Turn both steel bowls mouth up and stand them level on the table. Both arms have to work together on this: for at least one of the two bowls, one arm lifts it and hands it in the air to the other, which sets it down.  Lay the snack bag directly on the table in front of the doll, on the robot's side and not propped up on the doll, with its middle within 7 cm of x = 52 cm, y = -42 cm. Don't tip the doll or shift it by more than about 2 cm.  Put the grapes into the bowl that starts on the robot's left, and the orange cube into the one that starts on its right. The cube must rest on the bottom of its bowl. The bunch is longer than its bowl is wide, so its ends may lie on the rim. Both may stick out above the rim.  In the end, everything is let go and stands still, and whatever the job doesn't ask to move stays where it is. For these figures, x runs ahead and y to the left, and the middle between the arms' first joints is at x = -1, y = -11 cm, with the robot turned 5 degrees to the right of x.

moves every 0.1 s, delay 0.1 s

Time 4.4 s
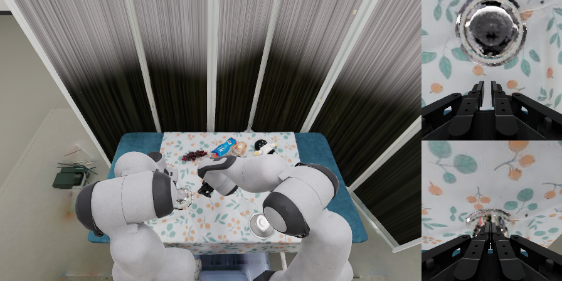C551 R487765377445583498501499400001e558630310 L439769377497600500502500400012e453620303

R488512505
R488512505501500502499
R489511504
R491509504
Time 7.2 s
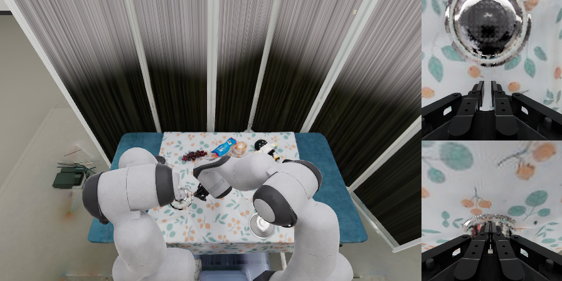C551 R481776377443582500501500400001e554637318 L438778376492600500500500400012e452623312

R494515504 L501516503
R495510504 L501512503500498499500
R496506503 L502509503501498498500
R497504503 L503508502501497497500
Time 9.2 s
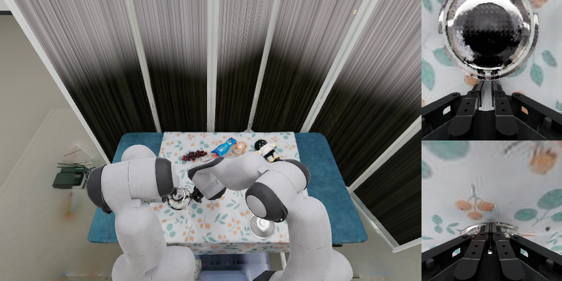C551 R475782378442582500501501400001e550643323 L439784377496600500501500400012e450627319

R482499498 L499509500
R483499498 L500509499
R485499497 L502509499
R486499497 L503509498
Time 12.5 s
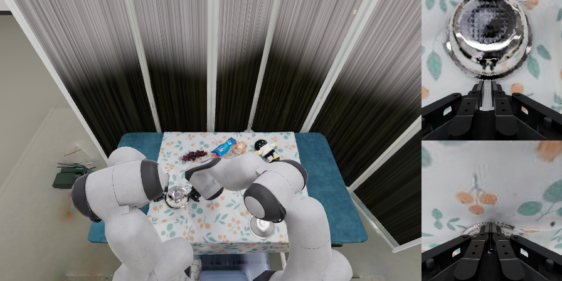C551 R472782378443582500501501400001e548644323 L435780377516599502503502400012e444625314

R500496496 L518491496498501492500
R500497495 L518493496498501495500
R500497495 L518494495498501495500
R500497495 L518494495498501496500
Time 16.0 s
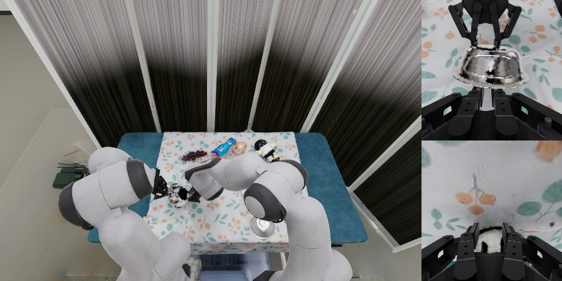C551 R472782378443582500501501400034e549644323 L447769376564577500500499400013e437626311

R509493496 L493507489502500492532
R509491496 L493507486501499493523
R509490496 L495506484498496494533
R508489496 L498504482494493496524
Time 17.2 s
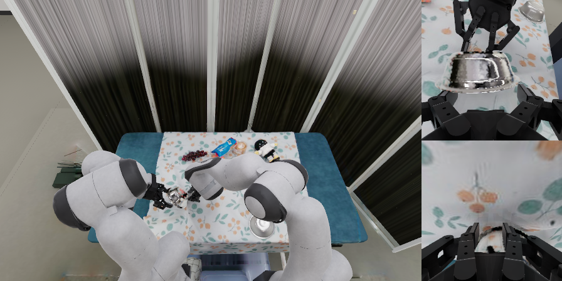C551 R472781378443582501501502400034e549643322 L452769368576565500525471408084e433627312

R506491495 L507485505476480494500
R507491495 L507485507476481494500
R507491495 L504486509475481494491
R508492495 L501487511475482493491
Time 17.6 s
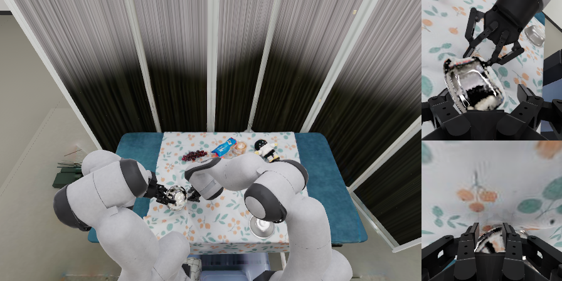C551 R471781378443582501501501400034e549643322 L455766369580560501538450422083e433627312

R509493495 L498488512475482493486
R509494495 L497490513475482493492
R510494495 L497493513474483493485
R510494495 L499495513473483492490
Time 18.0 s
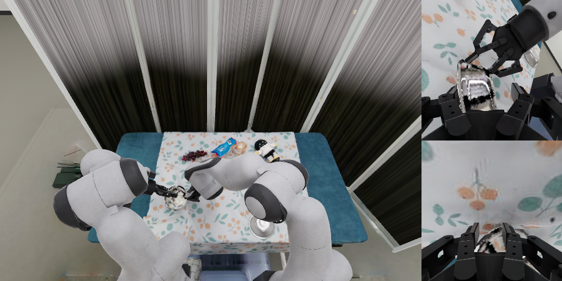C551 R471780379443582501501501400034e549643322 L455761372584555501545432443066e433627312

R511494495 L500495512473484492483
R512494495 L500495512473484492490
R512494495 L503494511472485493483
R512495495 L505492510472485494490
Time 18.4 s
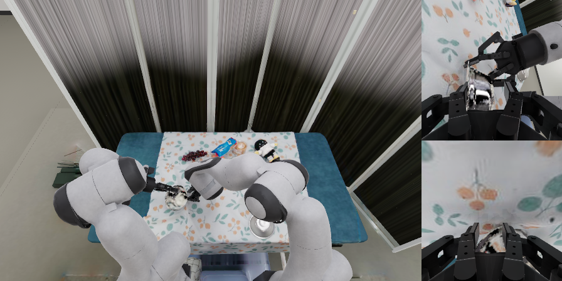C551 R471780378443582501501501400034e549643322 L456759375587549501547418468047e431629314

R512495495 L510491508475487495481
R511495496 L513489507477488495489
R511494496 L517489504484492497481
R511494496 L520490502490495498489
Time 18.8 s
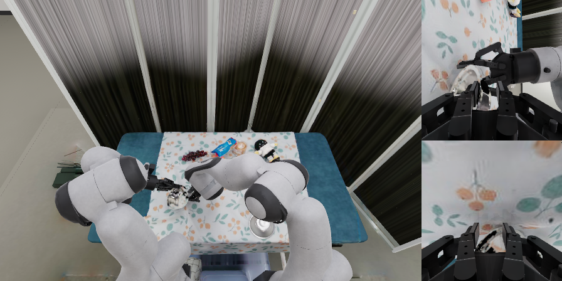C551 R471780378443582500501501400034e549643322 L460756378590545501545411493026e431629316

R511494496 L522492501494497499480
R511494496 L524493498495497500489
R512494496 L522494496496497501485
R514494496 L518496495496498502495
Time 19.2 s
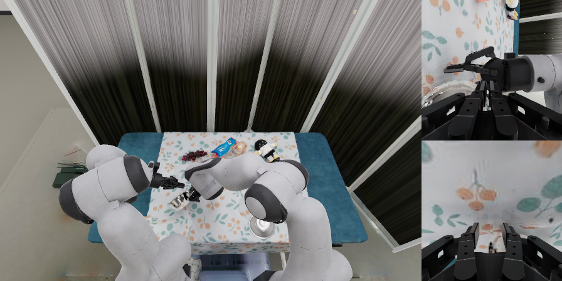C551 R472780378443582500501501400034e549643322 L466755380591542500542409497005e434629316

R516495497 L509497495497498503500
R517495497 L501498496497497503500
R517495497 L497495496497497503500
R516495497 L495493496497497503500
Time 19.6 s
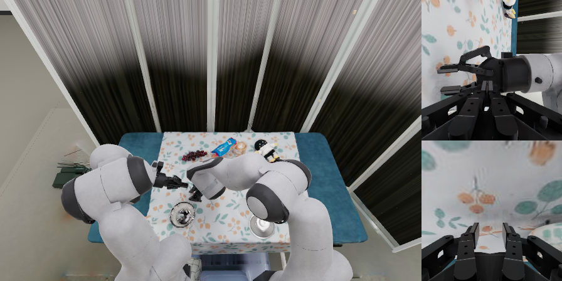C551 R474780378443582500500500400034e550642321 L470753379591542500542409497001e436628315

R515495497 L494491496497497503499
R514494497 L494489496497497502499
R513494497 L494488495497497502499
R513494497 L495487494497498501499
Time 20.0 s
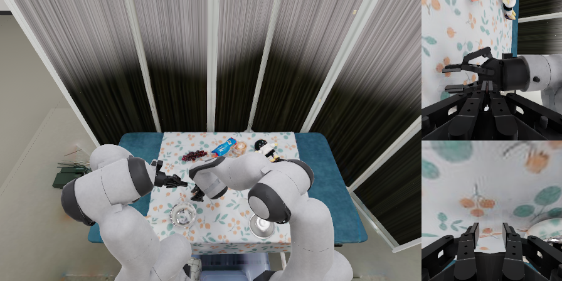C551 R477779378443582500500500400034e551641321 L469751380590543500543410497001e437627314

R512495497 L495489493497498501499
R510496497 L495492492497498501499
R509497497 L495495492497498501499
R508497497 L495496492496498500499
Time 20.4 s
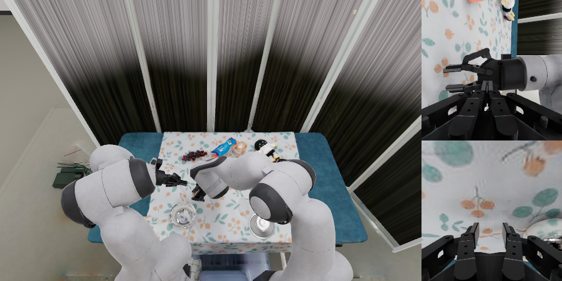C551 R478778378443582500499499400034e552640320 L469749380590544501544410497001e438626312

R507497497 L495497492496498500499
R507497498 L495497492496498500499
R507497498 L495497493497498500499
R507497498 L495497493497498500499
R507497498 L495497493497498500499
R507497498 L495497493497498500499
R506497498 L495497493497498500499
R505498498 L496498493497498501499
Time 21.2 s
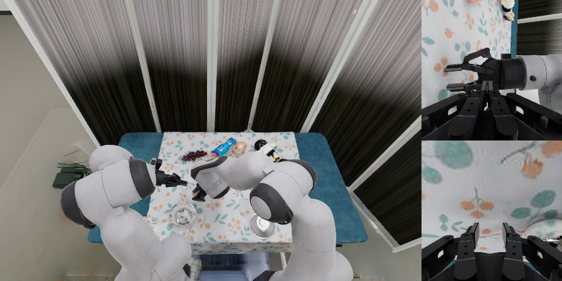C551 R479778378443582499500499400034e552639320 L469749380590543501543410498001e438625312

R502499499 L497498495
L499498497
L500499498
hold
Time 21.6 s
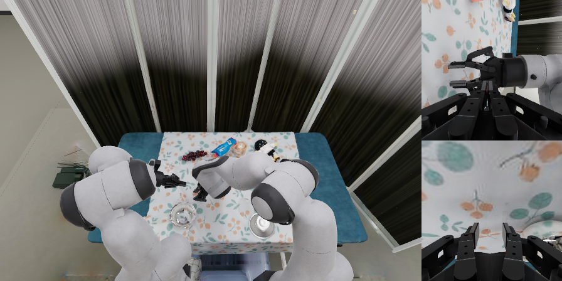C551 R480778377443582499501500400034e553639319 L468748379590543502543410501001e439625311

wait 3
R506492498 L503502499502503501499
R512484496 L506503499505505501499
R522473493 L509504499509508502499
R529464491 L513506499512511503499
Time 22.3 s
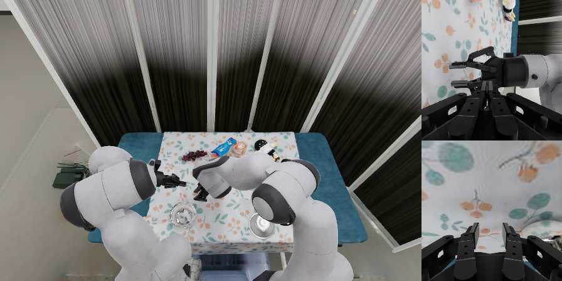C551 R481776377443582499502500400034e554637318 L468748378590544502544410499001e439625311

R532461490 L514507500513511504499
R537464486500500498540 L515509500514512505499
R541469481499498496540 L514510500516513506499
R541475479499498494540 L513510500516513506499
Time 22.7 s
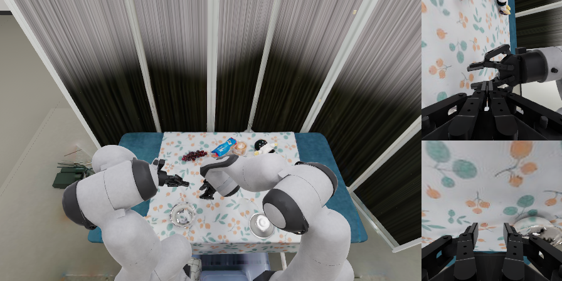C551 R490767375443582499504501400042e560630310 L472748378590545498544411486001e440625311

R543483478499497492539 L513511500516513506499
R544489477500496491529 L513511499516513506499
R545494476500495490520 L513511499516513507499
R533496482500497493510 L509509499512510506499
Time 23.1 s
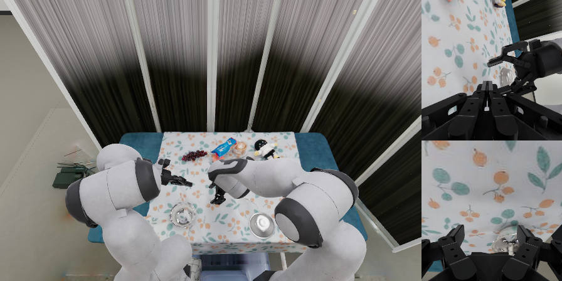C551 R503763370450587496511501401079e564625302 L476750379588548495544416469001e442624311

R533496483500497493500 L509509499513510506499
R535496483500496492500 L509509499514511506499
R541496482500495490500 L510510499516512506499
R531495487500497493500 L509509499512510505499
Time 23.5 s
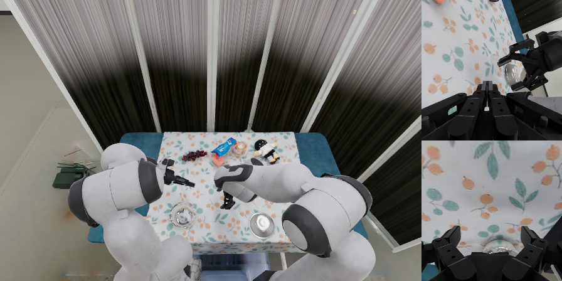C551 R514764364458590493518500402085e568622296 L479751379585551494544422456001e444624311

R533494486501497493500 L510509500513510505499
R535494485501496492500 L510509500514511505499
R540495483501495490500 L511510500516512506499
R531495487501498493500 L509509500513510505499
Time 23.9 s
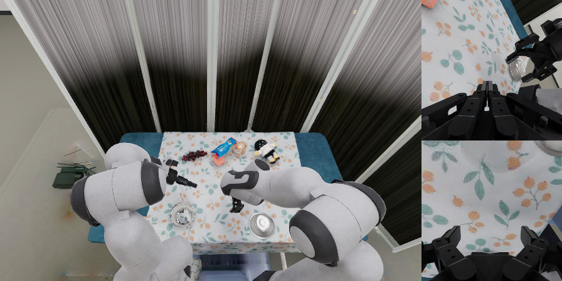C551 R525764359466594490525499403085e571620291 L482752378583555492542428444001e445624311

R532494487502497493500 L510508501513510505499
R534494486502496492500 L511508501514510505499
R540495484502495490500 L512509501516512505499
R530494489502497493500 L510508501513509504499
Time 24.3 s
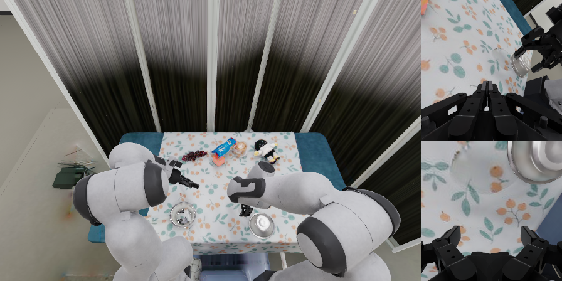C551 R535764354475596488531497405085e573618286 L484753378581558491538436433001e447623310

R532494489502497493500 L511508501513509504499
R534494488503496492500 L512508502515510504499
R540495486503495491500 L513508503517511505499
R530494490503498493500 L512506503513508504499
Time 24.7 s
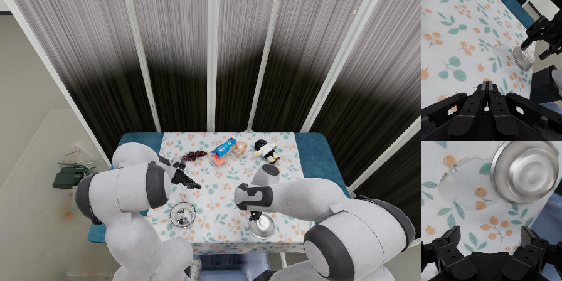C551 R546764349484598488538494407085e576617281 L487755378578562490533446423001e448623310

R531494489503498493500 L513506503514508504499
R534494489503496492500 L513507503515509504499
R538494488503495491500 L514507503516510504499
R528494492503498493500 L511506503513508503499
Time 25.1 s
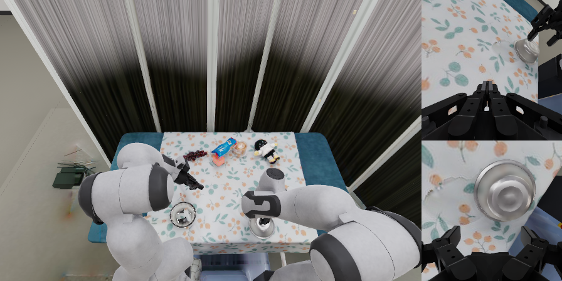C551 R557765344493599487543491410085e578617275 L490756378575565490527456414001e450622309

R525494494504498494500 L514507503515510503499
R521494495504498494500 L514507503517511504499
R517494497504499495500 L514507503516510503499
R510494501503500497500 L516507503517511504499
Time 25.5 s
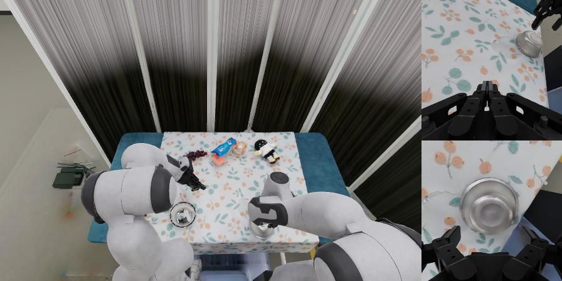C551 R566764340500599488547489412085e579617270 L493757378572568491519467408001e452622309

R504494504503501498500 L517508503518512504499
R500494506503501499500 L515507503516510504499
R499495507503502499500 L514507502514509504499
R499496507503502499500 L512506502513508503499
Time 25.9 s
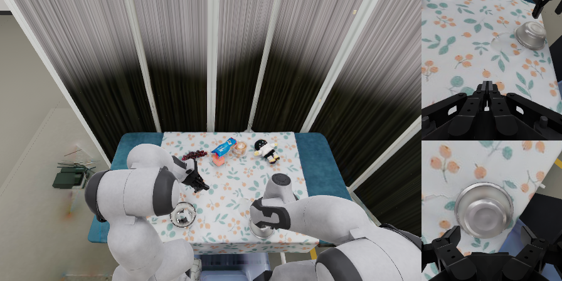C551 R568764339501599488547489413085e579617267 L497759379570571493510481402001e454622309

R499496507502502499500 L511506502513508503499
R499496507502502499500 L510505503512508503499
R498496507503502499500 L511505502512508503499
R498496508503502499500 L511505503512507503499
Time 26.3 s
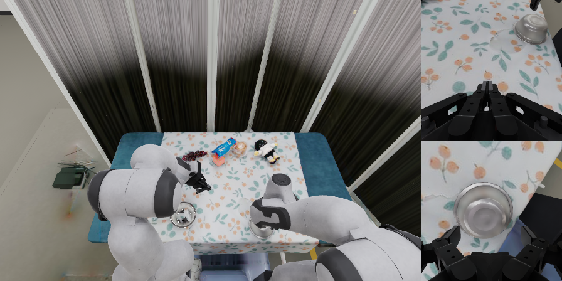C551 R568764339501599488547489413085e579617267 L500760379568573495503490401001e455622308

R498496508503502499500 L509505502510505503499
R498496508503502499500 L506504502507503502499
R498496508503502499500 L504503501505502502499
R498496508503502499500 L503502502504502501499
